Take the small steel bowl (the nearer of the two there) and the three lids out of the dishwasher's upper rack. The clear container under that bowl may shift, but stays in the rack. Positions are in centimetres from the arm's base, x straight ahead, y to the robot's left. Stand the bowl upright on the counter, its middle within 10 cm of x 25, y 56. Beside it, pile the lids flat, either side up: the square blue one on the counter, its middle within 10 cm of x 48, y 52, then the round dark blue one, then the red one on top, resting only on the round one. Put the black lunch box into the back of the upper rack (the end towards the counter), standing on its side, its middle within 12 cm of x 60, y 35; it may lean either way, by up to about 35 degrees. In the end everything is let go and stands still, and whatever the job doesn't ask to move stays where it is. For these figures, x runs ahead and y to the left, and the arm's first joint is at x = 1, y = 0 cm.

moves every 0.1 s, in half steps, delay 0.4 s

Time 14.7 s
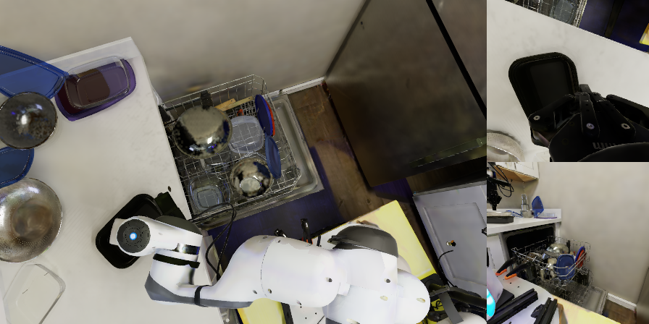C578 R438763248490599497559503419001e554655227

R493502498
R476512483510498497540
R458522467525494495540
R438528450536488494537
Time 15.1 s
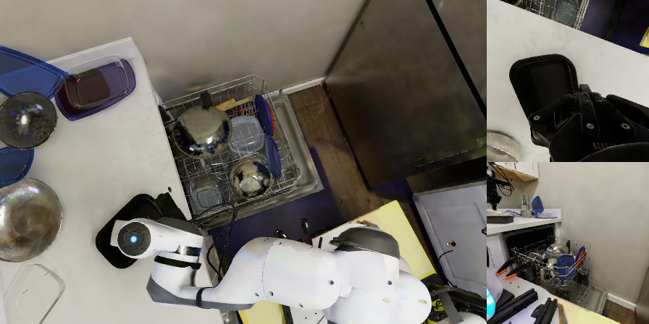C578 R438764246490599498560505420001e554655227

R425532440541486493528
R423538447541488490520
R427544461540490488511
R444536482526496491500
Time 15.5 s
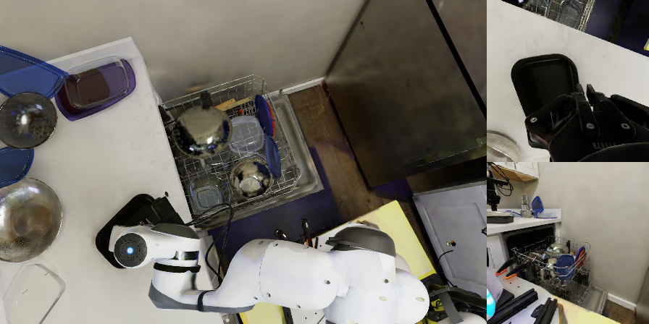C578 R434766242491599513563515424025e549657228

R458546503515500493500
R472548520508502494500
R482548528506502495500
R485536520503502495500
